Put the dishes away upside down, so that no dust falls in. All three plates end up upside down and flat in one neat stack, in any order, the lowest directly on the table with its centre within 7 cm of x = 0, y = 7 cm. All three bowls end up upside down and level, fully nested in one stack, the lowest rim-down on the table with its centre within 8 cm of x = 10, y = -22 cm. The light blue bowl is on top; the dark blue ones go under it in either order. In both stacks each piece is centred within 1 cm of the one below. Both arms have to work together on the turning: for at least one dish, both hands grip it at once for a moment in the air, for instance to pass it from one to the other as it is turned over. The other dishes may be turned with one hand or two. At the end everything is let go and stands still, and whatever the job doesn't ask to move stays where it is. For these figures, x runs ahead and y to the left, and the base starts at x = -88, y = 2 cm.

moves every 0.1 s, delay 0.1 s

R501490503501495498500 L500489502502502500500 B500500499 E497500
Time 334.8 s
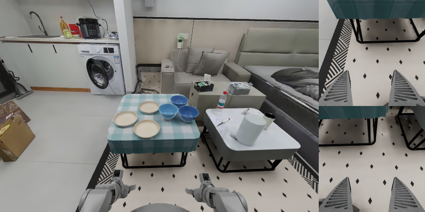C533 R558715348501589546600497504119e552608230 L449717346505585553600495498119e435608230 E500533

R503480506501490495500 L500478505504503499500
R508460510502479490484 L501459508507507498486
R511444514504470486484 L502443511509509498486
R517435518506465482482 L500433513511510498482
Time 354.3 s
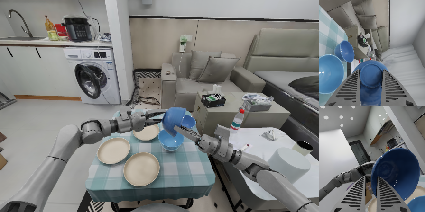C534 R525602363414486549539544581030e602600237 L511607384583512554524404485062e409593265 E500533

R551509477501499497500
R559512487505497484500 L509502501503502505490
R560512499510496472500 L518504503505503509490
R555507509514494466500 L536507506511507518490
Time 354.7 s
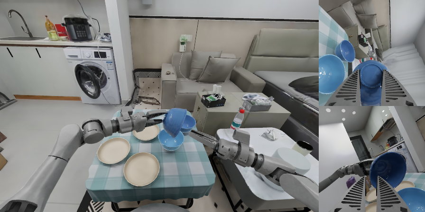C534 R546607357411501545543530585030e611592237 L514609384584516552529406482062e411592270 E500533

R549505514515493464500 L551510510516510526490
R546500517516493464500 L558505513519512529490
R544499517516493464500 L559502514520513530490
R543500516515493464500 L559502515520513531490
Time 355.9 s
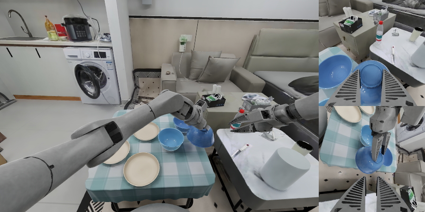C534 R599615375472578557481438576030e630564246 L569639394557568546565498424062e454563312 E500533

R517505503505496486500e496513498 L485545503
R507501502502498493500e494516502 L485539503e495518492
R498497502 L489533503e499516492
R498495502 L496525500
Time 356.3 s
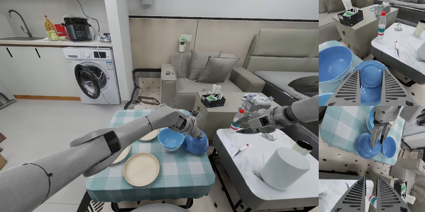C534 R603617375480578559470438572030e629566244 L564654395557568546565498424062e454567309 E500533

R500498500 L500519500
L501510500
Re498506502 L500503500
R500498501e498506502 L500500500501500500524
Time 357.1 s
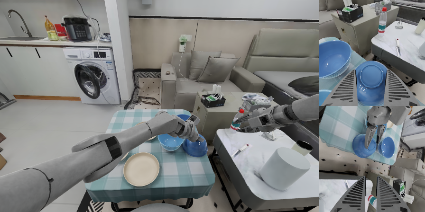C534 R603616376480578559470437572030e629568245 L564659395557567547565498424083e454570308 E500533

hold
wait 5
L497492497
L494484495
L484468490499499499500
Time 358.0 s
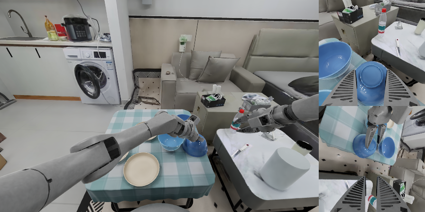C534 R603616376480578559470438572030e628568245 L563656394558567547565498424083e450571307 E500533

L475456486498498498500
L458459487495495491507
L446468489492493485507
L436479491489490482509
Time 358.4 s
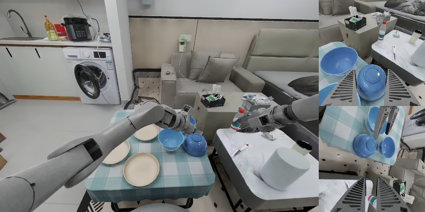C534 R603616376480578559470438572030e628569245 L551636390564561547568484428089e434575301 E500533

L434483491488489481506e447526455
R493505506e498504506 L435485490488489480509e454524451
R485510512499501500500e497504513 L440487485487490479507
R471514528499504500500 L440486487488490479509
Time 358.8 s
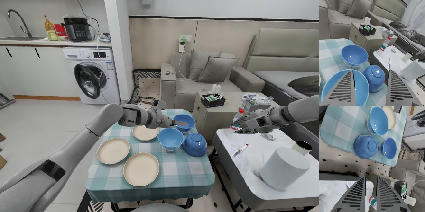C534 R599621376480580557470439574030e627570249 L526624387573547550568453445098e414583284 E500533

R460517540499506499500 L439483490488490478506
R457509551501506498500 L439482490488489478508
R453503558502506499500 L439483490487489478506
R447508556501506501500 L441484490487490478509
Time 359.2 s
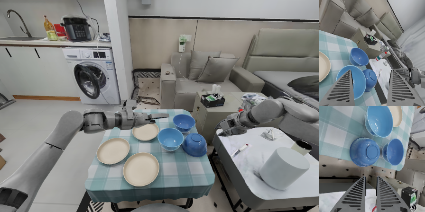C534 R584634387486583553472445579030e621575262 L505614385577532555557428461106e403586269 E500533

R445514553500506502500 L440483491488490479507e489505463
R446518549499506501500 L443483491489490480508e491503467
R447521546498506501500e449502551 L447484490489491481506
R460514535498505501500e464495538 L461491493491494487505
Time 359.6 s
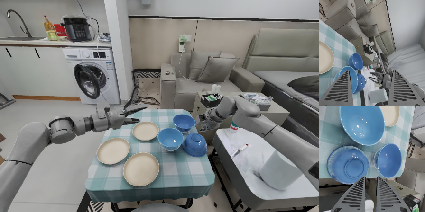C534 R560647406491586551477449583030e601584283 L480601382576515563533407483117e397587254 E500533

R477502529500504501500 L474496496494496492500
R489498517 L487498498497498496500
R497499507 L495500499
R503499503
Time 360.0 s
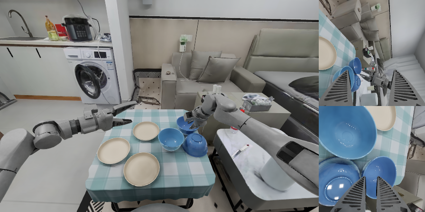C534 R553648413491586551480449583030e592583291 L473599381575513565527404489119e396586250 E500533

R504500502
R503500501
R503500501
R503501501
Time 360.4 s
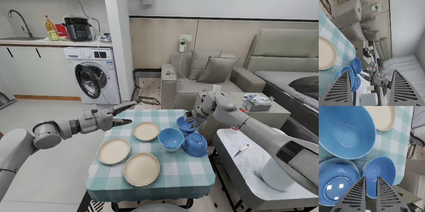C534 R553648413491586551480448583030e592583291 L473599381575513565527404489119e396586250 E500533

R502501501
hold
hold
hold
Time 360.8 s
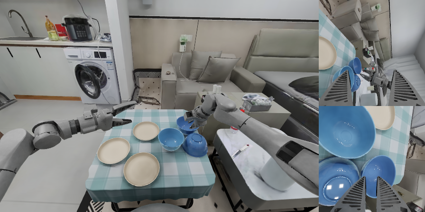C534 R553648414492586551480448583030e590584292 L473599381575513565527404489119e396586250 E500533

R498501498499506500500
R495502496498512500500
R485503491496519501500
R482502490495525501500
R480505492493526502500e458487527
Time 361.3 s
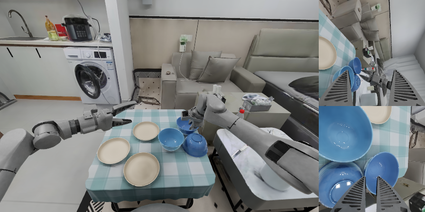C534 R552650411506588547503453588030e582584295 L473599381575513565527404489119e395586250 E500533

R480508494491525503500e453477531
R492510507494515502495
R495518513496504502495
R497524510497499501493
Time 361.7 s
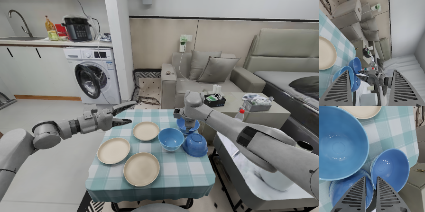C534 R550657412514592536524462589026e568579302 L473599381575513565527404489119e395586250 E500533

R496519508
R495510504500499501476e494495504
R495502502500499501477e500496503
R499497502
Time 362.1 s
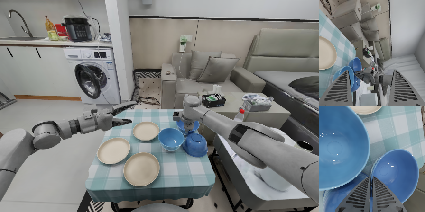C534 R548663413513593535523463590002e563578304 L473599381575513565527404489119e395586250 E500533

R500497502
R499499501
R499499501
R499499501
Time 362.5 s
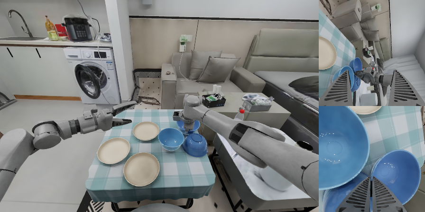C534 R549662414513593535523463590002e566578303 L473599381575513565527404489119e395586250 E500533

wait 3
R502490500502496500499
R504480500503492500499
R514462498507484499499
R520446498511477499499
R520438490511477506499e588488470
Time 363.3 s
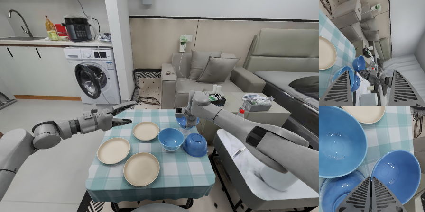C534 R550645415503588547504453588002e583578298 L473599381575513565527404489119e395586250 E500533

R513439480508479513499e580481465
R502450472503490524499
R489468462495499533499
R480488456489503537499 Le496495499
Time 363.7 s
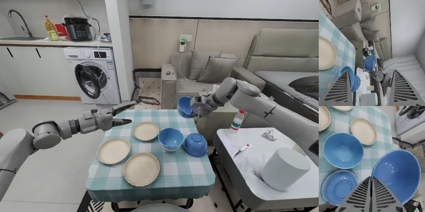C534 R548621404464579549508450586002e607575286 L473599381575513565527404489119e395586250 E500533

R478495458488505537499 Le496495499
R478499460488506537499
R478500461487506537499
R477500461486506538499 L511501498501502500500
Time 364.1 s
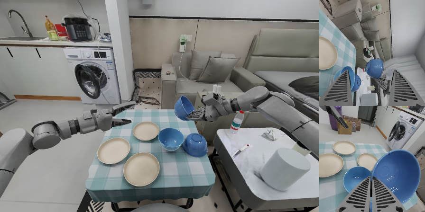C534 R539612391429556543536476590002e611583272 L473599381575514565527404489119e395585250 E500533

R475498461487506539499 L520503496501503500500
R474497460487506539499e485533454 L530506494500504500500
R473496460487506539499e478533452 L537506493500505500500
R474493461488506538499 L540507493501506500500
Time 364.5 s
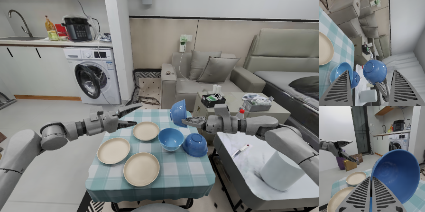C534 R531605377412518543546515588002e605594255 L484602378579513560526404488119e397587252 E500533

R473492461488506537499 L539507494501506500500
R478494469491504528499 L533504495501505500500
R485496477494503518499 L525502496501504500500
R494496489497502509499 L513500498
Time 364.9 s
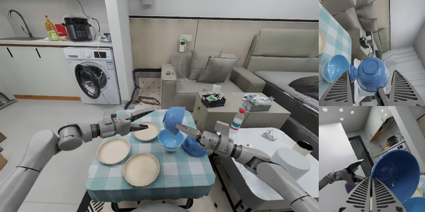C534 R523602366413488548540543581002e596603241 L498605375583513555525404485119e400590255 E500533

R498499495499500503499 L504499500
hold
hold
hold
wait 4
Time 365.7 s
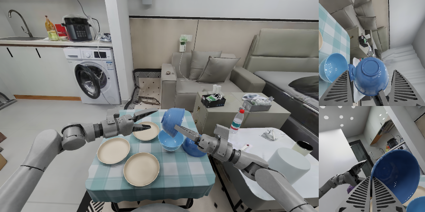C534 R523602364414487549538545581002e594604238 L499605375583513554525404485119e402590257 E500533

L506502507500500500491
L513503513499500500491
L520503520499500499479
L524504524500500499485
L521501517501499499489
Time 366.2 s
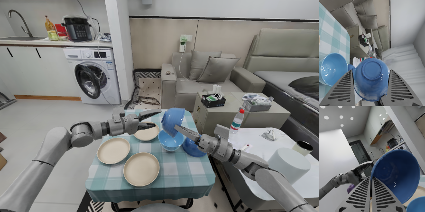C534 R523602364414487549538545581002e594604238 L507608381584514553525404485092e405591262 E500533

L516499509
L509500502
L503500501
L500500501500500500460
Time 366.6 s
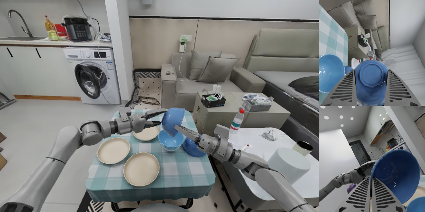C534 R523602364414487549538545581002e594604238 L511608383583512554524404485088e408592265 E500533

L500500501499500500460
L500501501499500500460
L500501500500500500460
L500501500500500500460
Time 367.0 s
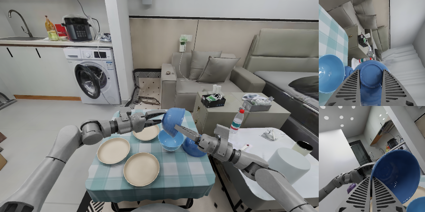C534 R523602364414486549538545581002e594604238 L511607383583512554524404485063e408592265 E500533

L500501500500500500460
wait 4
R500500500500500500531
R500500500500500500531
R500500500500500500521
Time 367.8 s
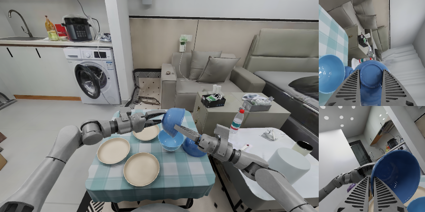C534 R523602364414486549538545581029e594604238 L511608383583513554524404485063e408592265 E500533

hold
hold
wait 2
R508502496
R515503491
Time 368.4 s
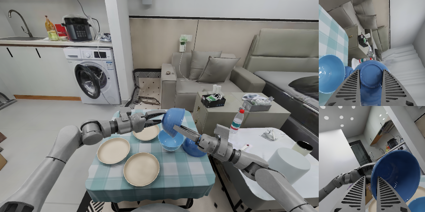C534 R524601364414486548538544581030e595604237 L511608383583513554524404485063e408592265 E500533

R534509483500500498500
R549513476501500496500
R557516485505498484500 L508502501502502503490
R558517496509495473500 L516504502504503507490
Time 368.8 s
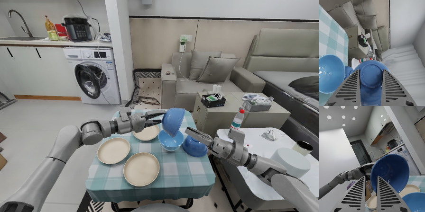C534 R541604357412492547541537583030e603599236 L512609383584514553526405484063e409592268 E500533

R553511508513494466500 L534505506510507517490
R547507514514494464500 L548507510515510525490
R544504515515493463500 L554502513518511528490
R544504515515493464500e535455517 L556501514519512529490
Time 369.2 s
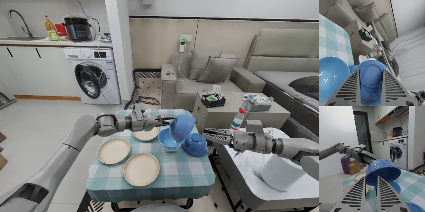C534 R559609361413528541542499591030e617586243 L529617385583533546551422465063e414587280 E500533

R543503515515493464500e532454512 L557500514520513529490
R544507515514494463500 L556499517520512529490
R542504515514494464500 L557500517519512529490
R540505513514493464500 L559499516519512529490
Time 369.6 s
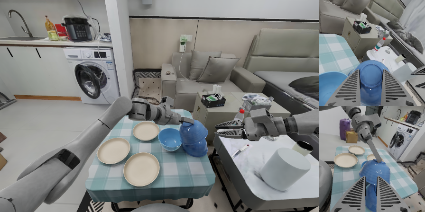C534 R576611367432559544524461589030e627571247 L551625388571556542568461438062e431575300 E500533

R541507512514493464500 L556501516518511527490
R541508511513493464500e503492496 L555504515517510524490
R540511509512493466500e499503496 L534508511510506514490
R539508512512494469500 L516506506504502503490
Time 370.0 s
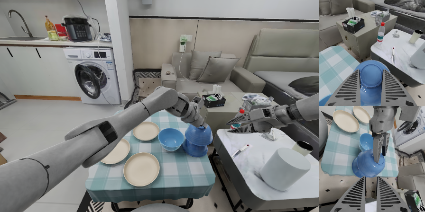C534 R594613373464577553489440579031e630564246 L569631393557568546565497424062e451562312 E500533

R528507508509495478500 L501506505
R517507504505496486500 L500502502
R508505501502498493500e497510499
Re496510501 L499500502
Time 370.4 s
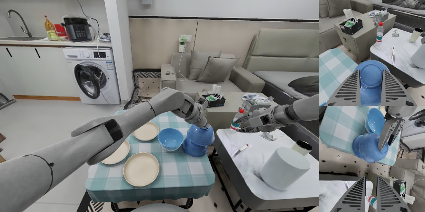C534 R604616375480578559470438572031e630565245 L569632394557568547565498424062e454560313 E500533

R497500500 L499500502
L499500502
R499502499
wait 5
L499509500
L499519500
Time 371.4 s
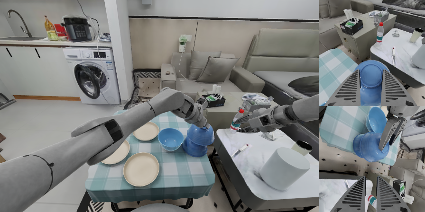C534 R603616375480578559470437572031e629567245 L569633395557568547565499424062e454561312 E500533

L494534499
L489543500
L487542500
L490537499
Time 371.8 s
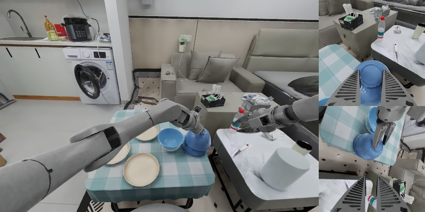C534 R603616375480578559470437572031e629567245 L565648395556568547565499424062e454565311 E500533

L496526499
L499520499
L501509499
L502503498
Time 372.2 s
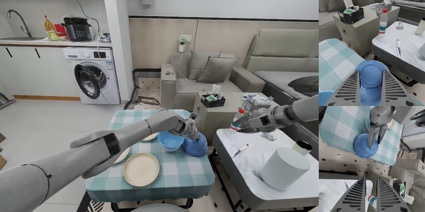C534 R603616375480578559470438572031e629567245 L564657395556568547565499424062e454567309 E500533

L502500499500501500524
L502499499500501500524
L502499499500500500522
L502498500500500500505
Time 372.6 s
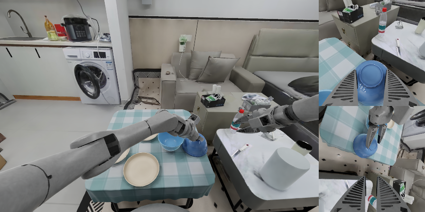C534 R603616375480578559470438572031e629567245 L564657394556568547565498424083e454567309 E500533

hold
hold
hold
hold
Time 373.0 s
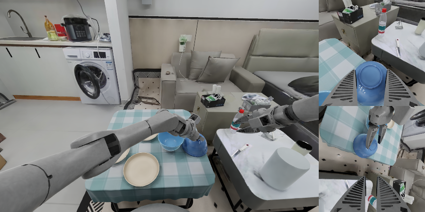C534 R603616375480578559470438572031e629567245 L564657394556568547565499424084e453567309 E500533

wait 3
L497492497
L494484495
L484468491499499498500
Re497508502 L476457486499499497500
Re496509502 L458462487496496491506
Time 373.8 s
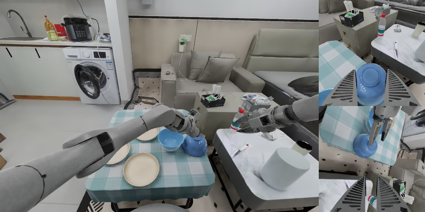C534 R603617375480578559469438572031e629567245 L560643391558566547565496425084e443569307 E500533

R499497502 L445470489492492485506
L434482492490490482509
L434487491489490481507e444528454
R492504501499499500500 L434487491488489480509e451526449
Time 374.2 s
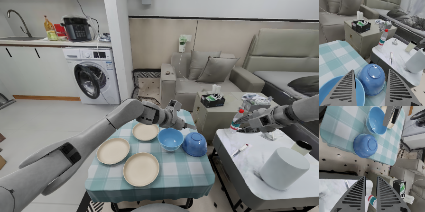C534 R603616375480578559470437572031e628568245 L538627390569554548570469435093e421576296 E500533

R483508501499498499500 L439490485487489479506
R467512503498496498500 L439490487487489479508
R454519505497493498500 L438487490488489478506
R447517508498492498500e492511526 L438486490488489478509
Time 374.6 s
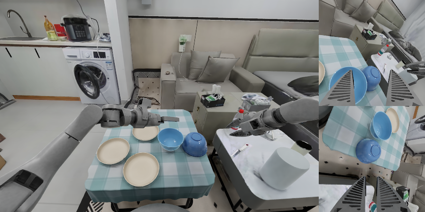C534 R589626373477582552463443573031e627569249 L515617386577538552563437454102e405582276 E500533

R446511512499492497500e485523532 L438487490488489478507
R439511514499492498500 L439487491488489479509
R439509516499492498500 L438487491487489479507e488505460
R438511515498492499500 L441487492488490480508e492505465
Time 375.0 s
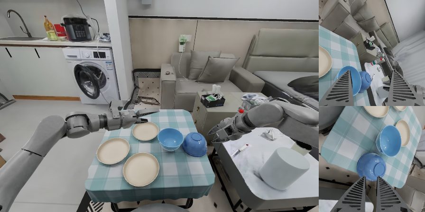C534 R567637374475586544451449571031e621576260 L490604384578521560544414473113e396583260 E500533

R437513514498492499500e474514539 L447491491489491482506
R440515512498492499500e475509537 L461495493491493487505
R447510515499493498500 L474500495494496492500
R460507512499495499500 L487502497497498497500
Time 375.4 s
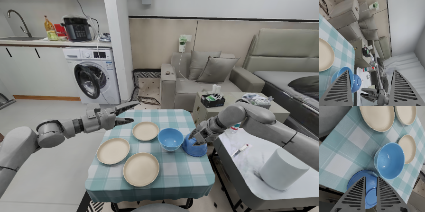C534 R544646375473589537441454567031e612582273 L474599382575512565527404487119e394584251 E500533

R470504508499497500500 L496503498
R486501505e497494512 L499502499
R494499502e503492507
R503494507
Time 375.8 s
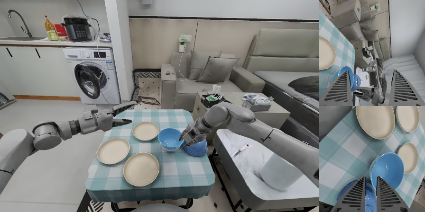C534 R536649376472590534439456566031e606584278 L473599381575512565526404488119e393584249 E500533

R500496504
R499497503
R500497503
R499498502
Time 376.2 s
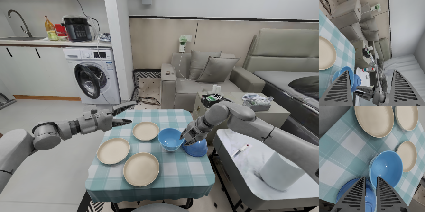C534 R537648377472589535439455566031e607583279 L473599381575513565526404488119e393583249 E500533

hold
hold
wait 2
R498510501496500497500
R495520503493499494500
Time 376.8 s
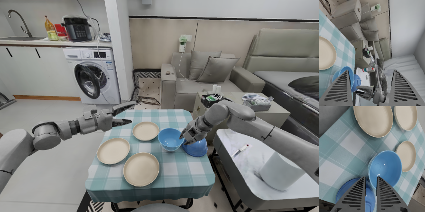C534 R536649377473591533439458567031e605583281 L473599381575513565526404488119e393583249 E500533

R492524507494499494500
R490525510496499496500e484493522
R492524507498499498495e493491516
R497513513501501500495
